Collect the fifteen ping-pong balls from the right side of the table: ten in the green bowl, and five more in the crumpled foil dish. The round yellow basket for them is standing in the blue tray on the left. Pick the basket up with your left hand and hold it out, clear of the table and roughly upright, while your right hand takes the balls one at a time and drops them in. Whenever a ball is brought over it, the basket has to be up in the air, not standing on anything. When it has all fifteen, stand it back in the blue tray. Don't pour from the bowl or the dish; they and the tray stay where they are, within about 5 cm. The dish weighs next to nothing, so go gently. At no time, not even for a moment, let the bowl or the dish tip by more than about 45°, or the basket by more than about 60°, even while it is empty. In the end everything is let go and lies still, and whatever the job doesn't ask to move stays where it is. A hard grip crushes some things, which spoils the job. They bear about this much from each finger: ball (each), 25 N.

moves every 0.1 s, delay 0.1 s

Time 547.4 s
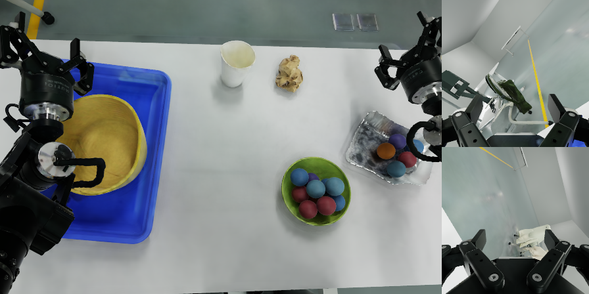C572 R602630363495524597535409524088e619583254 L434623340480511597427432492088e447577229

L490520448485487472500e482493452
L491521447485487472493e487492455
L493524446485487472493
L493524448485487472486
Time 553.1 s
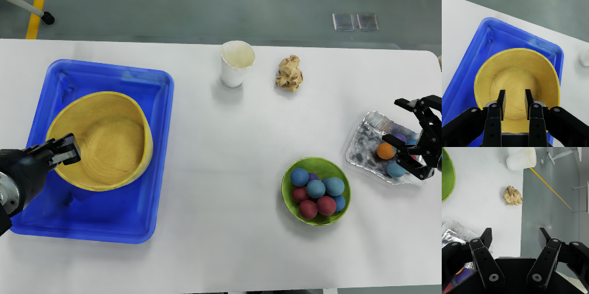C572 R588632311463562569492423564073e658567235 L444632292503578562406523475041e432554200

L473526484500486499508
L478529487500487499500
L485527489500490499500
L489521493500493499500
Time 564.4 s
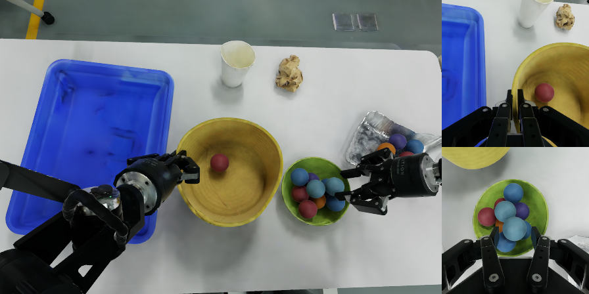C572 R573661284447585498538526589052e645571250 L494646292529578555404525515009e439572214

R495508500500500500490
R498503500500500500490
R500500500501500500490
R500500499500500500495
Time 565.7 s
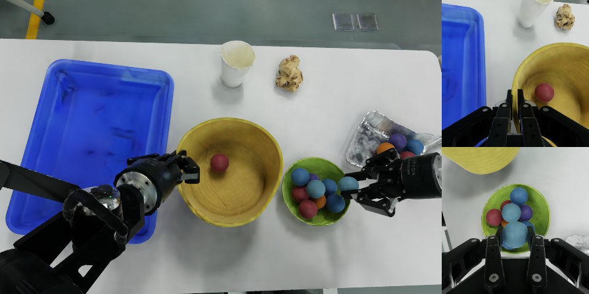C572 R573649283445583498536526590039e648567250 L494646292529578555404525515009e439572214

R453465511506494506500
R440468508506493507500
R440468508506494507500e475498526
R437475509506493508500e468499528
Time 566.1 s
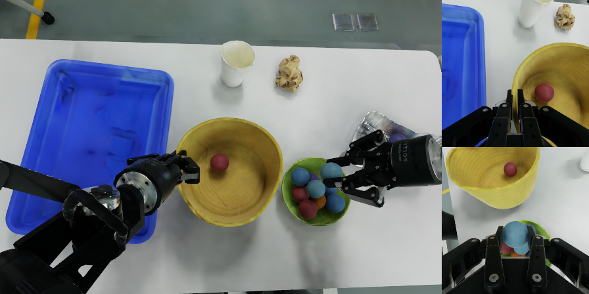C572 R553636286438578500527522594039e642566256 L494646292529578555404525515009e439572214

R436483510506493507500
R437498509505494506500
R438509507505494507500
R452515503503495505500
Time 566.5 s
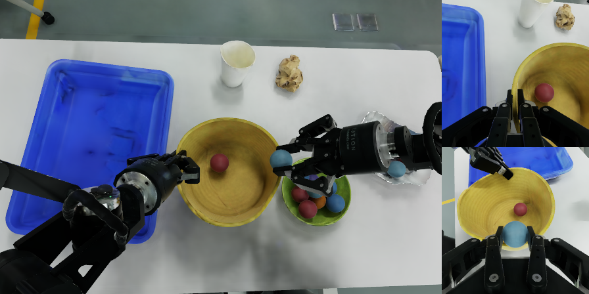C572 R531634290432573500519517597039e629568263 L494646292529578555404525515009e439572214

R465515501501497502500
R482508501
R492501499
R498499500
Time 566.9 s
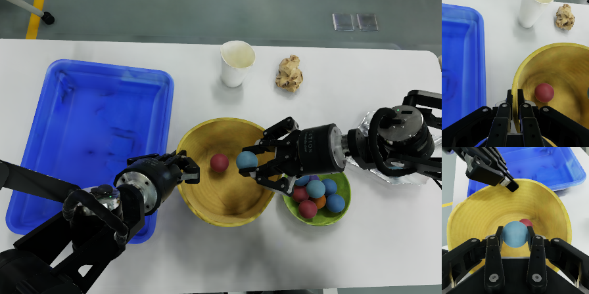C572 R520638290430571499515516598039e618572264 L494646292529578555404525515009e439572214

hold
hold
hold
R499498500501500500514
R499497500501500500514
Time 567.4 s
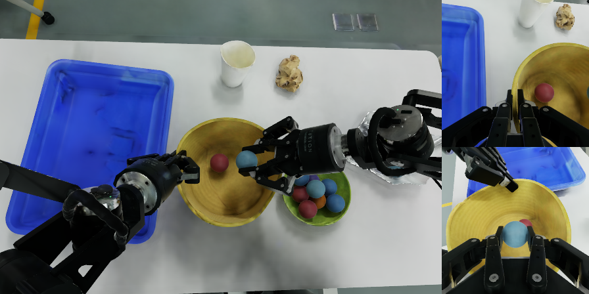C572 R520638290430571499515516598041e618572264 L494646292529578555404525515009e439572214

R513489497499502500509
R527480495499504499500
R544481493497511496500
R553484489495517494500
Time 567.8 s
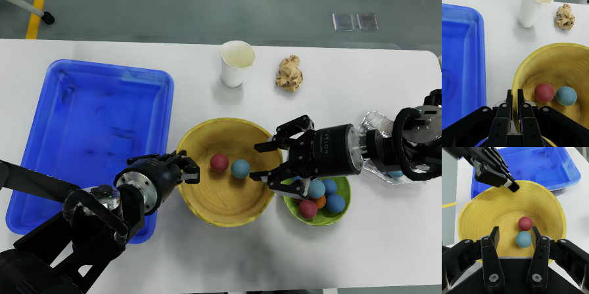C572 R528631288431573503522517596052e628569262 L494646292529578555404525515009e439572214

R557499486495519494500e546490478
R558513485495519494500e541489478
R557525486495519493500
R552532486494519493500
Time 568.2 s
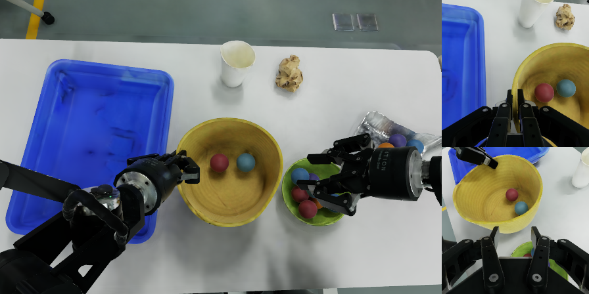C572 R549633285439578515546520587052e643567255 L494646292529578555404525515009e439572214

R547536485493518494500
R543536486494517494500e514502481
R529533490495512496500e505503491
R515529498498506497500
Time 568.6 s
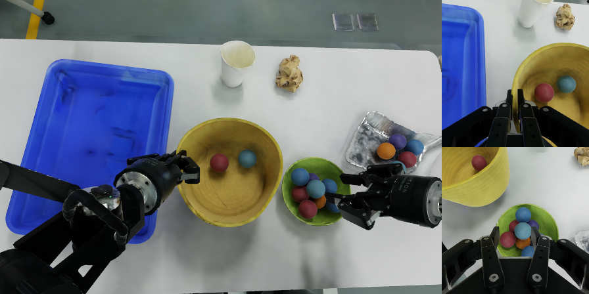C572 R568648280451584522569521570052e650570246 L494646292529578555404525515009e439572214

R505516500499503499500
R500505497
hold
hold
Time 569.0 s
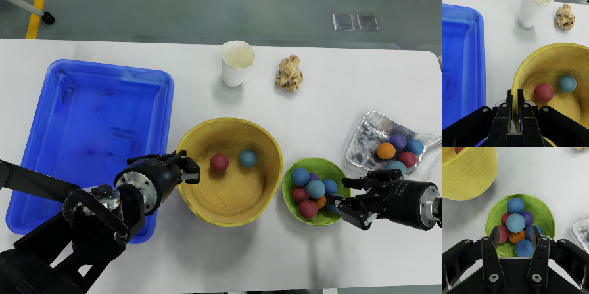C572 R569652281453585523570521568052e649571246 L494646292529578555404525515009e439572214

hold
R496512503
R491524507499501499500
R487527506
R484525506
R488520505500499500495
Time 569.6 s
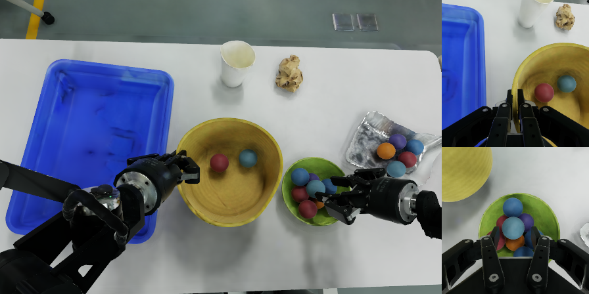C572 R565662284454586523571521567052e643576247 L494646292529578555404525515009e439572214

R490515503500500500495
R495507501500500500490
R498502499499499500490
R500501500500500500491
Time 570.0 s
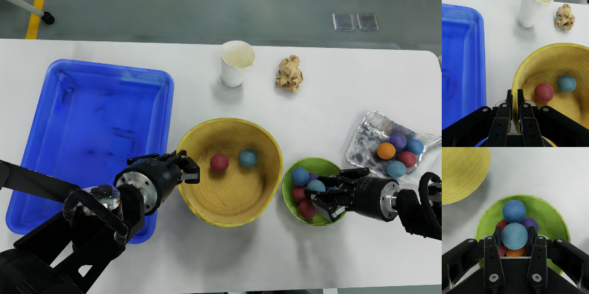C572 R563666285453585523571521567043e639579248 L494646292529578555404525515009e439572214

R500501500500500500495
hold
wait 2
R507488496500500500507
R514476492
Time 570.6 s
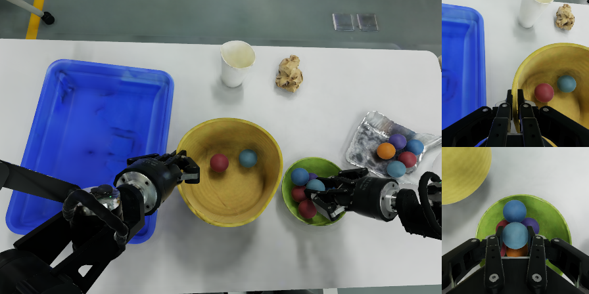C572 R563664283453586522571522567039e641577248 L494646292529578555404525515009e439572214

R510460493502495502500
R504450495504490503500
R483450506505486505500
R466456513506484505500
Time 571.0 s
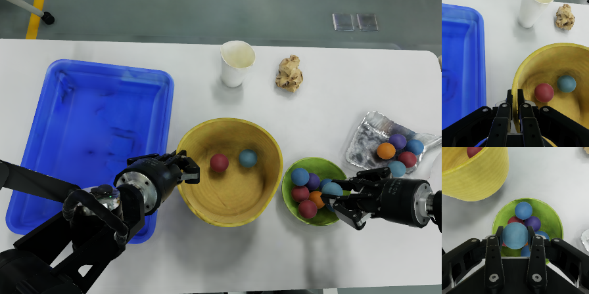C572 R564650280448584519563522575039e647570248 L494646292529578555404525515009e439572214

R455458517507483506500
R451459515506482507500
R447470517506482507500e469486534
R443480517507482507500e460489534
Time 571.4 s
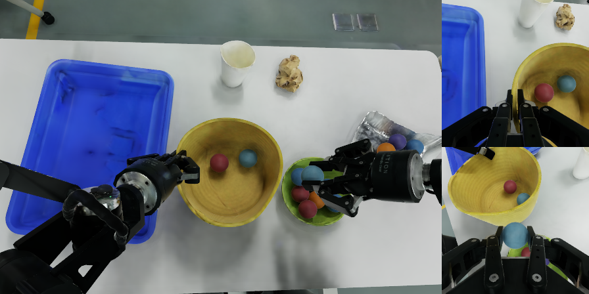C572 R543633286436577508537521590039e638565259 L494646292529578555404525515009e439572214

R445498514507483506500
R447512511505484505500
R460517506503489503500
R469514505502495502500
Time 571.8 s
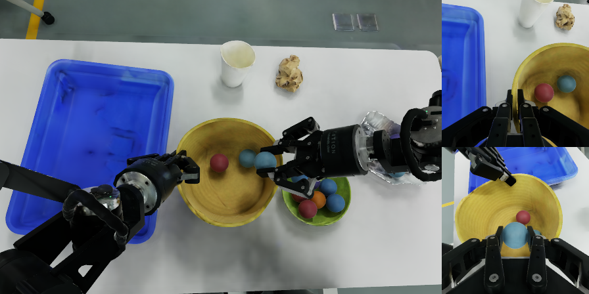C572 R524636290430572500516516597039e623565267 L494646292529578555404525515009e439572214

R484509501
R493501498
R499500498
hold
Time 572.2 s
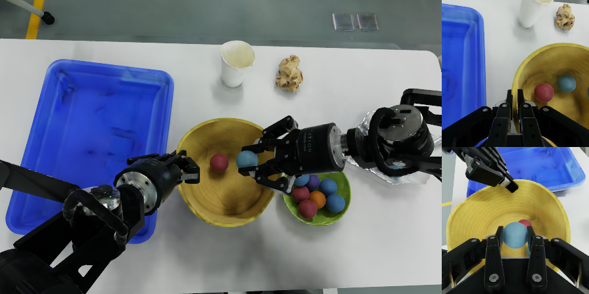C572 R520638290430571499514515598039e616567268 L494646292529578555404525515009e439572214

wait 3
R499498500500500501514
R499497500500500501514
R512489498500501499509
R525481497499503499500
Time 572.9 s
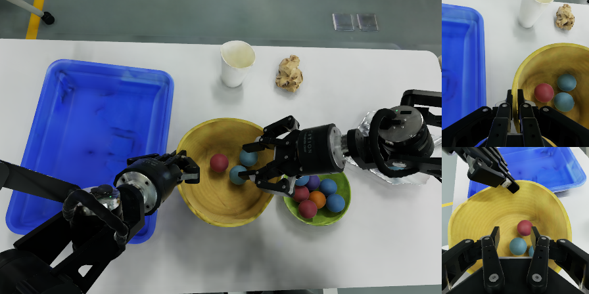C572 R521637289430571499514516598052e620566267 L494646292529578555404525515009e439572214

R540480499499509496500
R550483499498515493500
R553498495497516494500
R554514494497516494500
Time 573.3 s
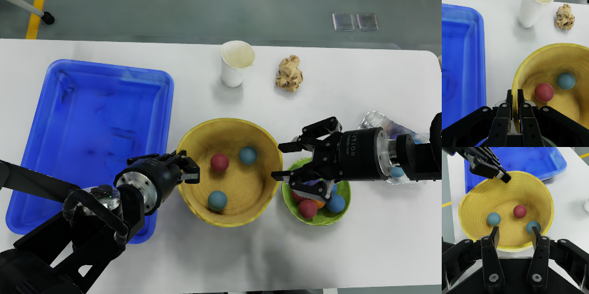C572 R539631288435576509532516593052e634563264 L494646292529578555404525515009e439572214

R550529493496516493500
R544535493496516493500e516506484
R537539492495516493500e509509487
R532538495496514493500
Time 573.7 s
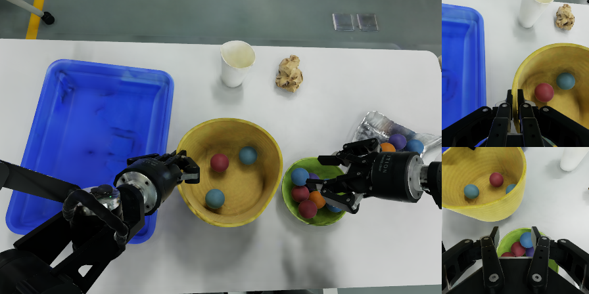C572 R557644287447583519555516582052e642565257 L494646292529578555404525515009e439572214

R519533498498509496500
R507528500498505498500
R501515500
R499504499
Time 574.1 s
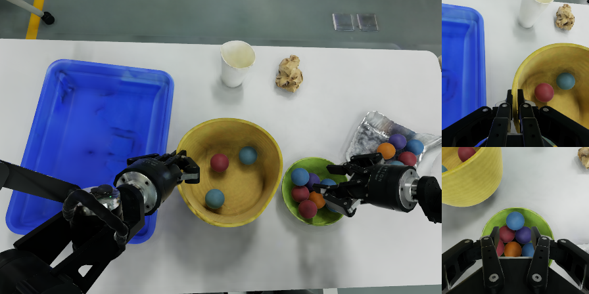C572 R563654287453585522563515576052e642569254 L494646292529578555404525515009e439572214

hold
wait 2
R494511504
R489523508
R486527508
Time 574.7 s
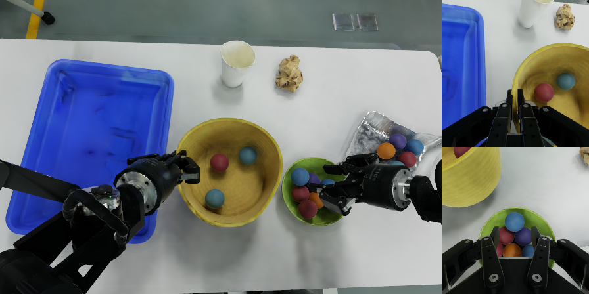C572 R561659289453585522563516576052e638572255 L494646292529578555404525515009e439572214

R485526507
R487520505500500500495
R490515503500500500495
R495507501500500500490
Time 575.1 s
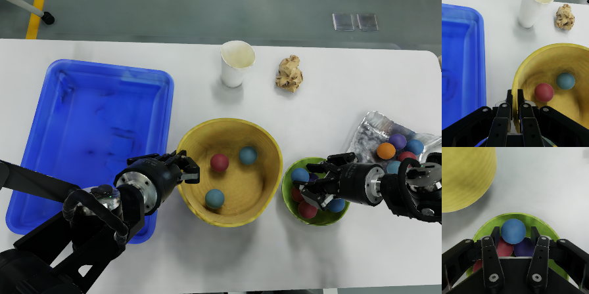C572 R556667291453585522563515576049e631577255 L494646292529578555404525515009e439572214

R498502500500500500490
R500500500500500500491
R500500500500500500495
hold
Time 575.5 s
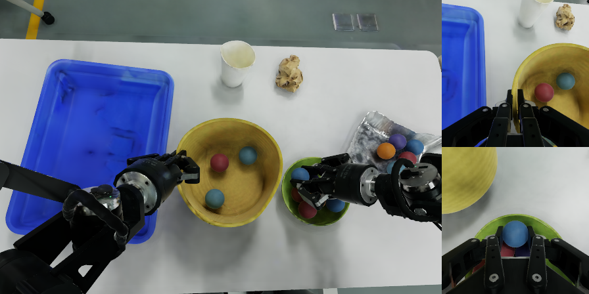C572 R556669291453585522563516576039e630577255 L494646292529578555404525515009e439572214

hold
R507489496500500500495
R513477493500500500507
R514461493502496501500
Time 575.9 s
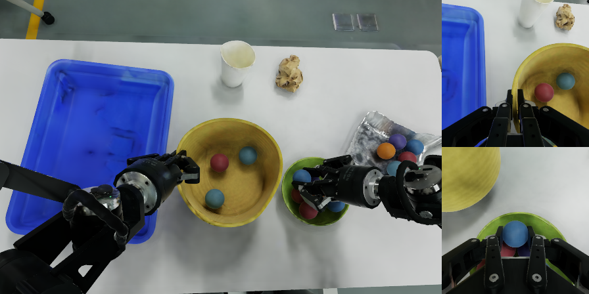C572 R557665288452585521563516576039e634575256 L494646292529578555404525515009e439572214

R509450495503492503500
R492448502503489505500
R477450509504487506500
R466450511505486506500
